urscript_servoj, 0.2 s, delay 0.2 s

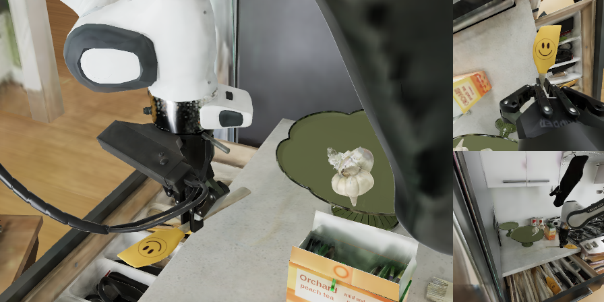R joints 6 -5 -6 -137 2 134 -49, 489 1 67, 2 1 -100, -72 69 0, 17. Camera 544 -652 585, -1 85 -52, 100 1 0
servoj([0.0965, -0.0930, -0.1015, -2.3946, 0.0288, 2.3458, -0.8481])
rq_move(207)

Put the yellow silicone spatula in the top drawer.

servoj([0.0960, -0.0771, -0.1016, -2.3774, 0.0185, 2.3393, -0.8357])
rq_move(255)
